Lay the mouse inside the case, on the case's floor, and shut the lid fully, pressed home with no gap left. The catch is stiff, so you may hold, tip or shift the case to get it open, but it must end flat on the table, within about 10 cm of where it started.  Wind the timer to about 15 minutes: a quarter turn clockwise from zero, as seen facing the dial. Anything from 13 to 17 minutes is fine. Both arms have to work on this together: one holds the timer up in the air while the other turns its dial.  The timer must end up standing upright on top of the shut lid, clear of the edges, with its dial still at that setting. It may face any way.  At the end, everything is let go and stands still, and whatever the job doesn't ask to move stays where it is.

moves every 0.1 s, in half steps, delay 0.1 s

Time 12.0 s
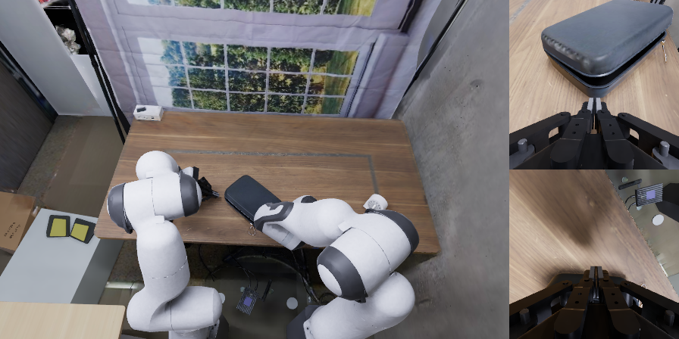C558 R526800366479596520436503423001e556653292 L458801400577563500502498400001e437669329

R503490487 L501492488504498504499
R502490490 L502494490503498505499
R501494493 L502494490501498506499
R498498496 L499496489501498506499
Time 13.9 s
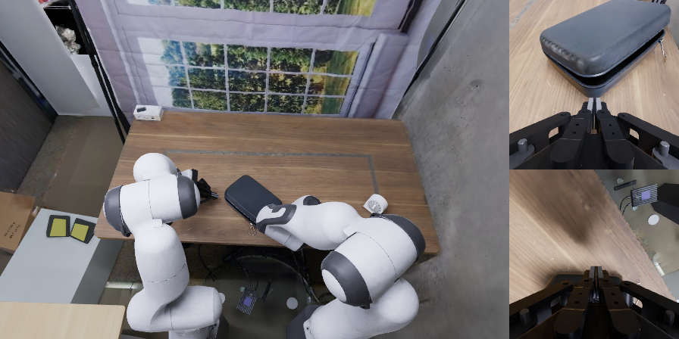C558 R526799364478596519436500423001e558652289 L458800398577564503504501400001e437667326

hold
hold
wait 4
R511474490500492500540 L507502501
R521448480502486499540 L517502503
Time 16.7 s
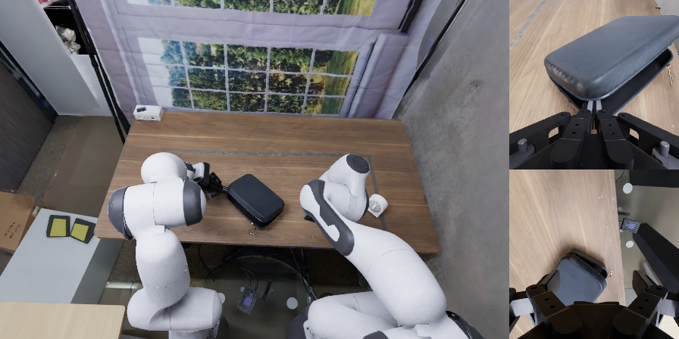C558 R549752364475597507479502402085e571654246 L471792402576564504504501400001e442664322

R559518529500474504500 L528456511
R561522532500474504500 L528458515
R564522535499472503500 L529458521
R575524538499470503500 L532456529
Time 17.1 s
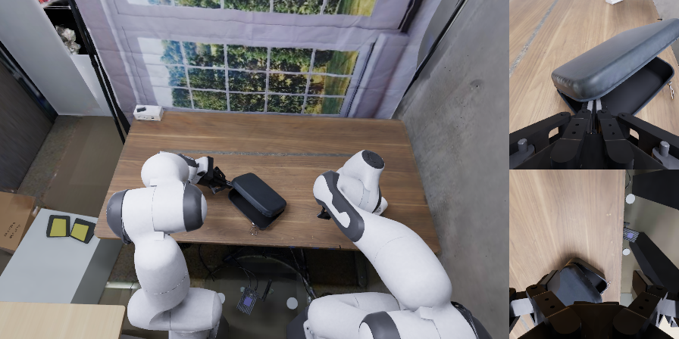C558 R560755366474597504489501401085e572652252 L475785404577564505505501400001e443661318

R559518533499476503500 L526464525
R564520535499476503500 L529466530
R567522536501472502500 L529468535
R580526538502470504500 L534468541
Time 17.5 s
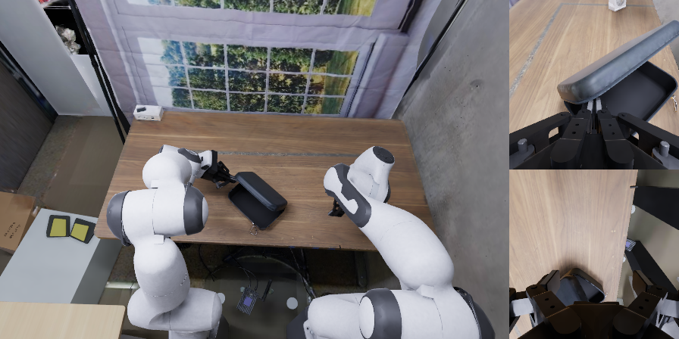C558 R570758370474597501499501400085e573651260 L480779408577564505505501400001e444660317

R564520533500476504500 L526476534
R568524533499476503500 L524480535
R572524536499472503500 L521486534
R581528540501470502500 L523488538
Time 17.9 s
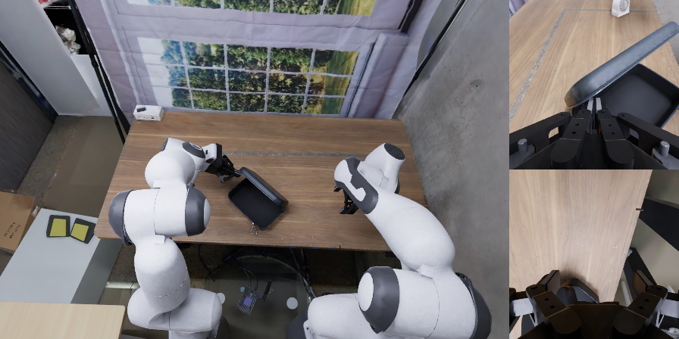C558 R580762373474596498509501400085e574650268 L484774412577564505505501400001e445660316

R564522535501476502500 L518496531
R569524535501474502500 L519500533
R572526537501472502500 L517504534
R582528539501470502500 L522504538
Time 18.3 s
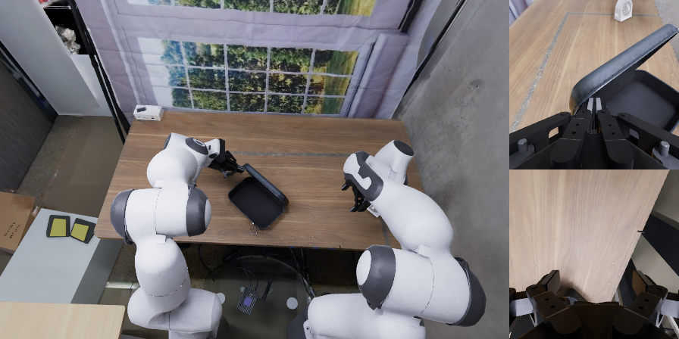C558 R590765377474597496519501402085e575650277 L487771416577564505505502400001e445661317

R566524534501476502500 L516506532
R570526537499476503500 L511510526
R572528537499472503500 L504512521
R581530542501470502500 L499514516
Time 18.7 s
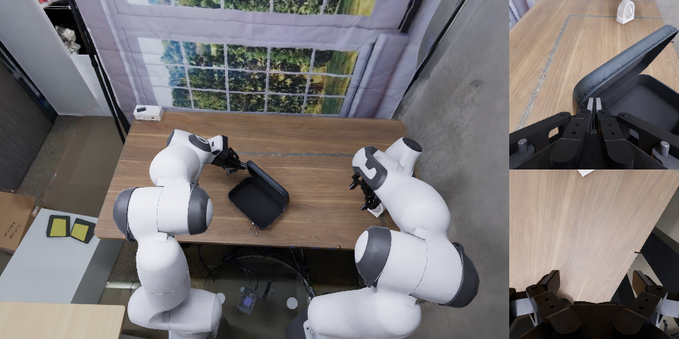C558 R601769380475597493529500404085e576651286 L490770418577564505505501400001e446661318

R565524537501476502500 L498514514
R569526539501476502500 L470514504
R572528540502474504500 L442512496
R581530545502472504500 L417510486
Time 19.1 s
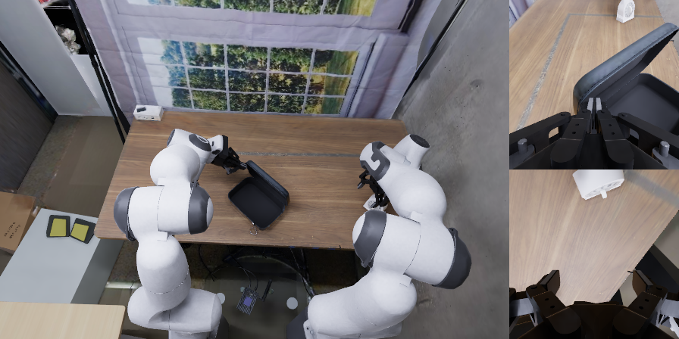C558 R611772383477597489539499408085e577654296 L489771419576564504505501400001e446662319

R564524539503478505500 L428506485
R565530541503476505500 L425500480495496503540
R567534545503474505500 L424496478491492509540
R575538547503472505500 L419492473489486514540
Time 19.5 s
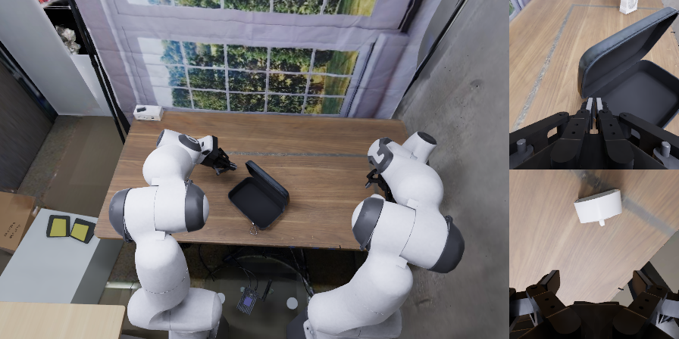C558 R622776386479597486549498413085e580657304 L477773419574567506508500400008e443662319

R559532542503478505500 L438488475490488512540
R559542542503478505500 L436488465491484513540
R557552543504474507500 L435494454488482517540
R563560545504472507500 L426500446488480521540
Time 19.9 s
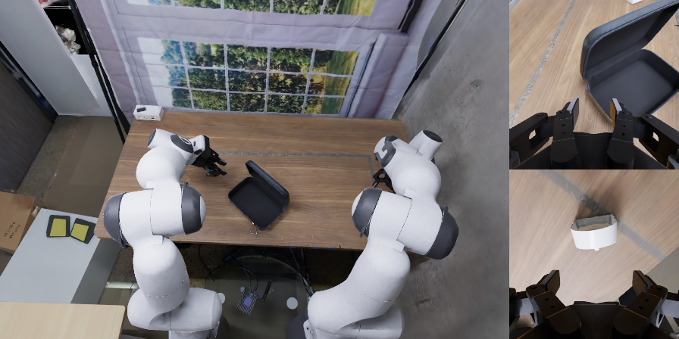C558 R632780389481597484557497418085e582662313 L468772417569572508515496401043e442660315

R547550539504478507500 L442500451490484516538
R526536534504484507500 L439504445490482516529
R508520530505490506500 L435512441489480519521
R496506527505492506500 L428520437488478521512
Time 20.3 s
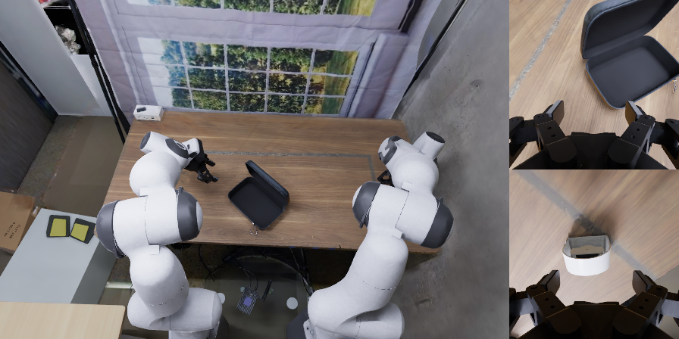C558 R640787391482597481564497423085e585668320 L458773412562578510525493403077e441657310

R492500524505494506500 L424522433487476522500
R491500522505494506500 L420522430487476522500
R492502520505494506500 L424520433488476521500
R493504517505494506500 L421518432487476522500
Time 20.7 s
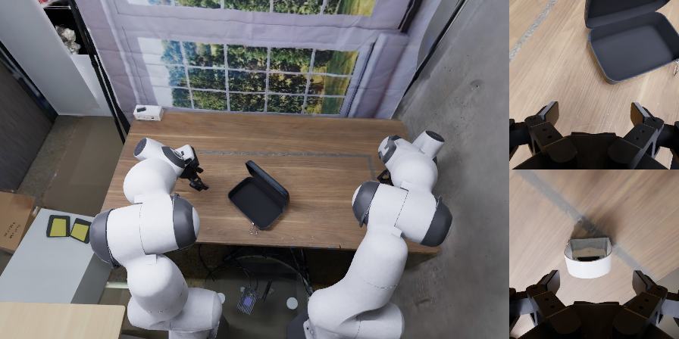C558 R640787392482597481564497423085e586668321 L447777405551585512537490408085e440655304

R493504517505494506500 L420520430487474522500
R493504517505494506500 L424518433487476522500
R493504517505494506500 L423520431488474521500
R493504517505496506500 L423520431488474524500
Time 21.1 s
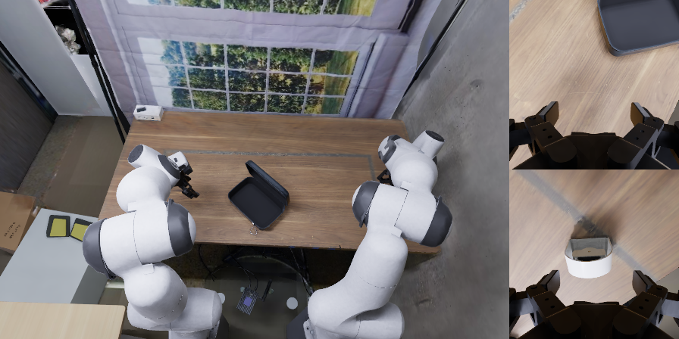C558 R640787392482597481564497424085e586668321 L436780397539591512550490414085e439653299

R493504517505496506500 L424520433488476521500
R494504514504496504500 L424520433487476522500
R496504513504496504500 L421522432487474522500
R497504513504496504500 L425522435488474521500
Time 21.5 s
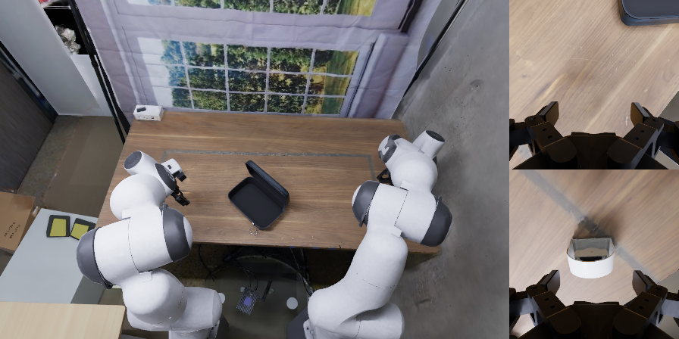C558 R640787392482597482565498424085e586668321 L424784389527596510561491421085e438652295

R497504513504496503500 L422522434488474521500
R496504511 L424522433488476521500
R496504511 L428522437488476521500
R496504511 L448514450492482515500
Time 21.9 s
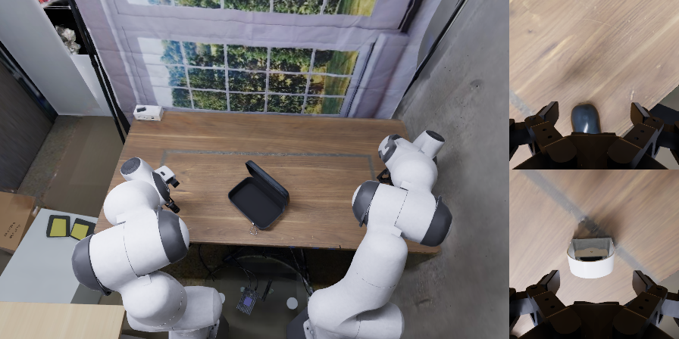C558 R640787393481597482565498424085e586668321 L413788381514599506571494430085e437652293

R496504511 L456512457493484513500
R496504511 L461510462493486513500
R496504511 L462510463495488512500
R497504508 L465510466494490510500
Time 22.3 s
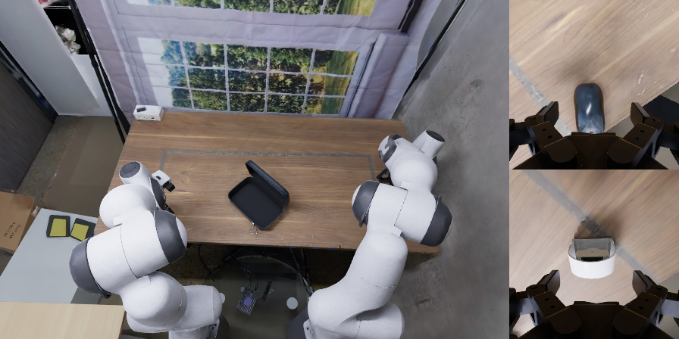C558 R639787393481597482566499425085e586669321 L406790377507600503577497436085e436652292

R498504505 L470510468496492509500
R499502503 L472508471495492507500
L476508474496492506500
L476508474496494506500
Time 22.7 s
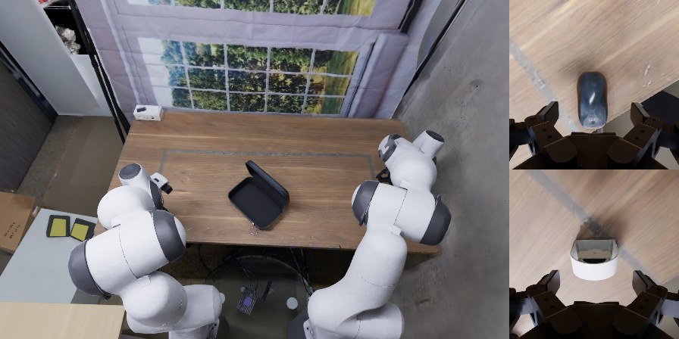C558 R639787394480596482566500425085e586669322 L403791374503600501580499440085e436652292

L476508474496494506500
L479508475496494506500
L483506479497496504500
L487506482
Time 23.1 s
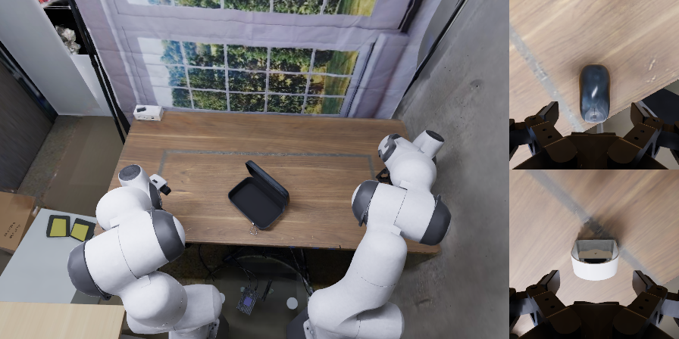C558 R639787394480597483566500425085e586669322 L401791372500600500581500442085e435652292

L490504485
L490504485
L491504487
L491504487
L491504487
L491504487
L491504487
L491504487
L495502489
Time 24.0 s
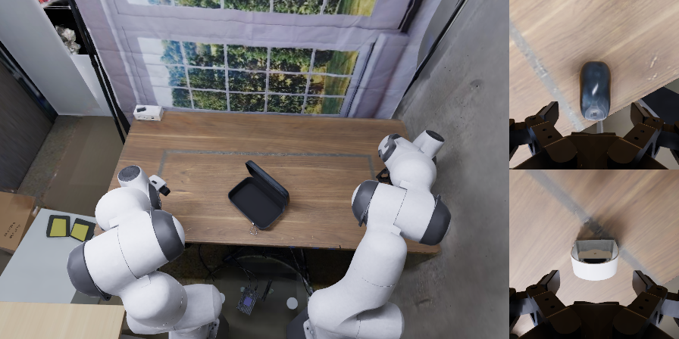C558 R639787394481597483566500425085e586669322 L400792371500600500582500442085e435652292

L497500495
hold
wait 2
L500528496
L499558494500504500500
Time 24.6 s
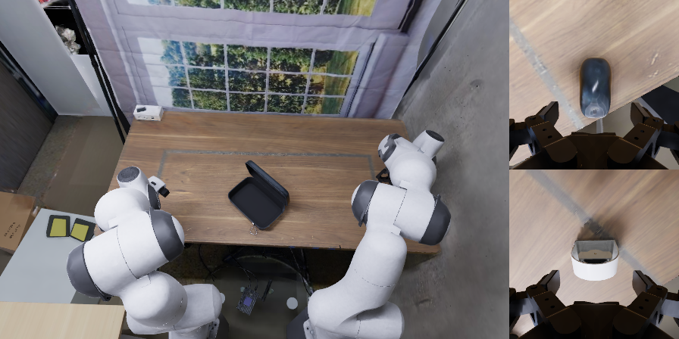C558 R639787394481597483566500425085e586669322 L399792371499600500582500443085e435652292

L498586492
L496608493499506498500
L496616497
L497590504
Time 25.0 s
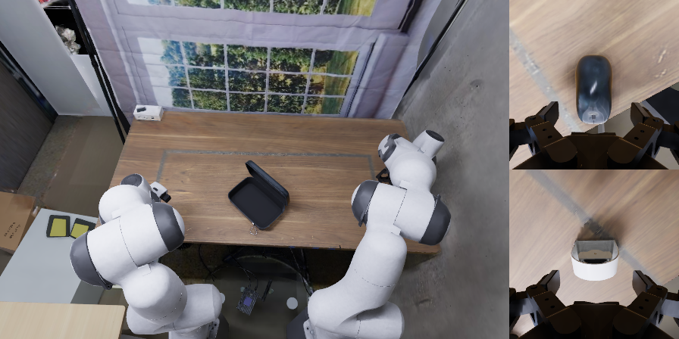C558 R639787394481597483566500425085e586669322 L399801369499600501581502442085e434654299

L499572507
L499556512
L496536515
L496526515
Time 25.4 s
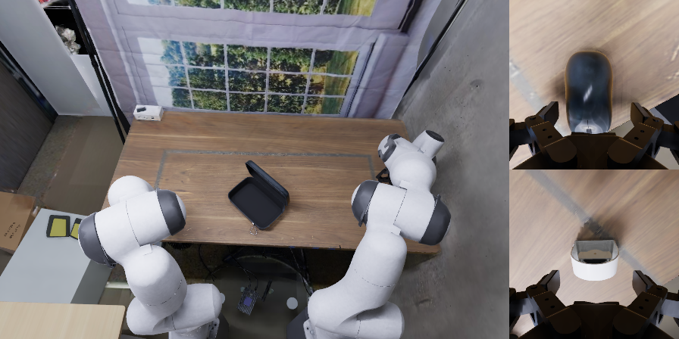C558 R639787394481597483566500425085e586669322 L399811367499600500581501441085e433657309

L496516515499502498460
L496512515499502498460
L498510514499502498460
L499512512499502498460
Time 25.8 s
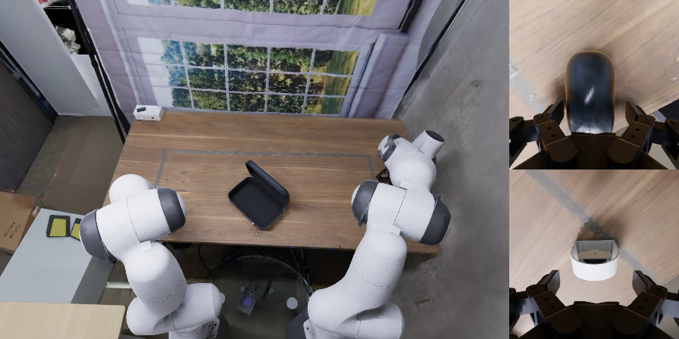C558 R639787394481597483566500425085e586669322 L399812368498600500581501441069e432658310

L499512512499502498460
L500514509498502496460
L500514509498502496460
L500514509498502496460
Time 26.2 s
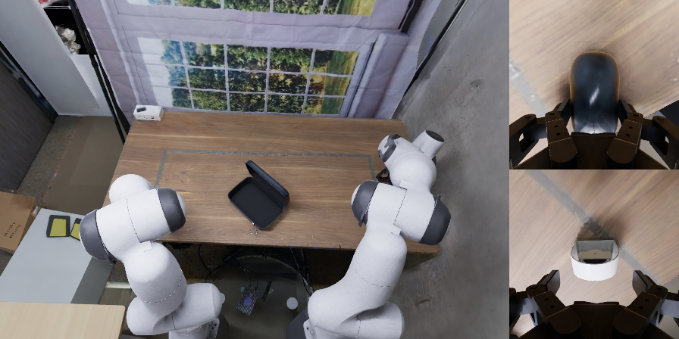C558 R639787394481597483566500425085e586669322 L399812368498600500581502441056e432658310

L500514509
L500514509
L500514509
L500514509
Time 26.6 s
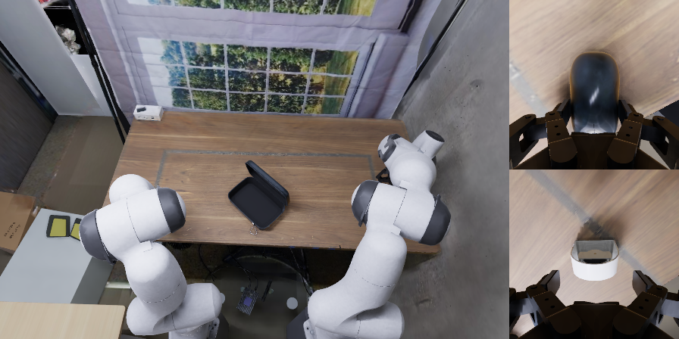C558 R639787394481597483566500425085e586669322 L399812368499600501581501441056e432658310

L500470509498486496490
L500428509499470494490
L502430508499472494490
L507438505499482494490
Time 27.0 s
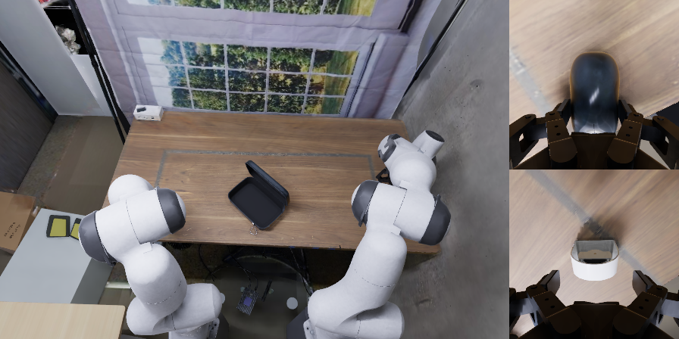C558 R639787394481597483566500425085e586669322 L398809369499600501585501447056e433657309

L512460501498492496490
L513480496496496497490
L513492494
L513494491
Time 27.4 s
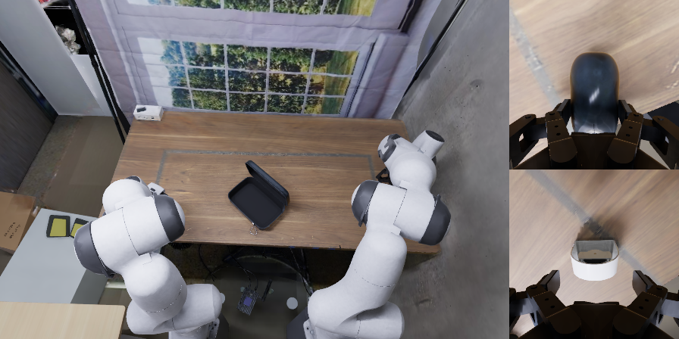C558 R639787394481597483566500425085e586669322 L397804370500600502588501452056e433655303

L512494492
L510494493
L510494493
L510494493
L510494493
L510494493
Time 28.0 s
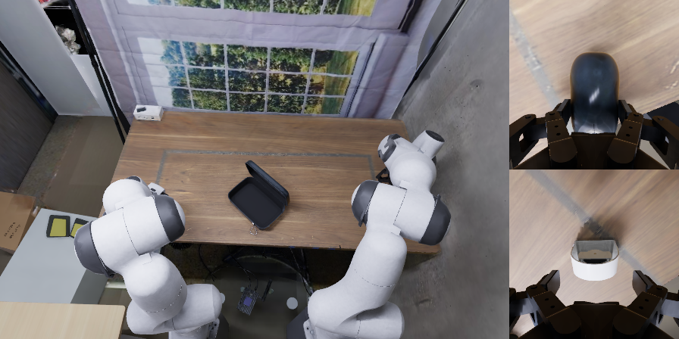C558 R639787394481597483566500425085e586669322 L397804370500600502588500452056e433655303

L509494496
L505492497
L504494500
L502494499
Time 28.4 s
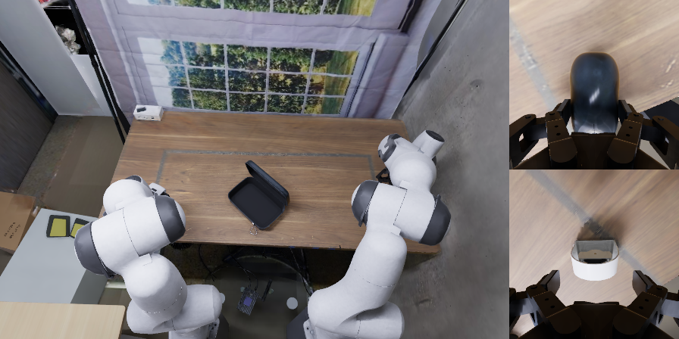C558 R639787394481597483566500425085e586669322 L398804369501600500588499452056e434655303

hold
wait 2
L523466502500486496490
L547434505501470493490
L572430511501462493490
